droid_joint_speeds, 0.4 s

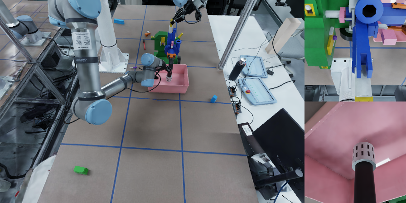R joints 39 -84 105 -29 101 -154, 489 -242 184, 46 55 -70, -76 65 1, 49. L joints -53 -189 -37 -18 -147 -3, 501 -43 435, -71 1 -71, -1 -100 -1, 24. Camera 420 -1132 1012, -3 57 -82, 100 5 0

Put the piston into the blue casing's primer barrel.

[0.00, 0.00, 0.00, 0.00, 0.00, 0.00, 0.45, 0.02, 0.04, -0.02, -0.06, -0.01, -0.04, 1.00]
